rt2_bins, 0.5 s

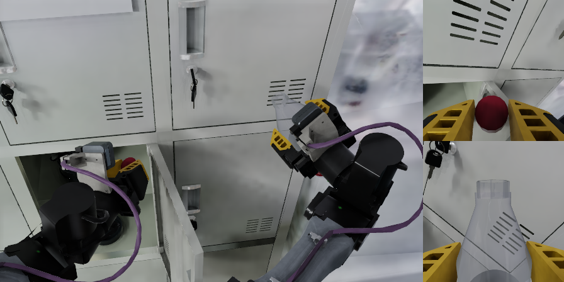R 293 -324 549, 93 37 1, 31 -80 52, 61. L 304 -41 463, 88 -46 -10, -41 -85 33, 30. Camera -230 -77 1112, 66 -13 -74, -16 -99 3

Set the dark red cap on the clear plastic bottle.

0 117 185 116 105 135 167 198 99 110 176 97 111 112 255
